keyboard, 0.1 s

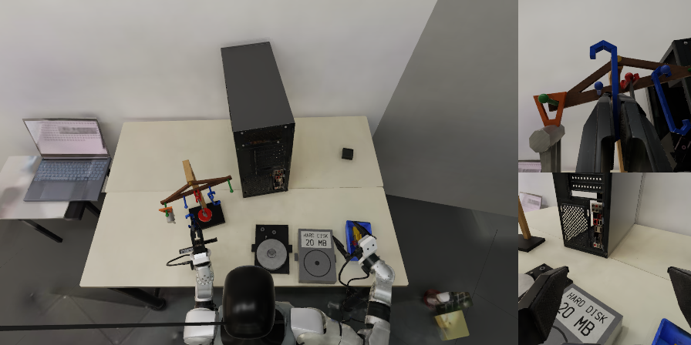R 256 962 365, -53 8 85, 85 -4 53, 81. L -222 881 364, -14 -69 71, 96 9 28, 4. Camera 1147, -2 85 53, 100 3 0

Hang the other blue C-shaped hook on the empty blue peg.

L> x4
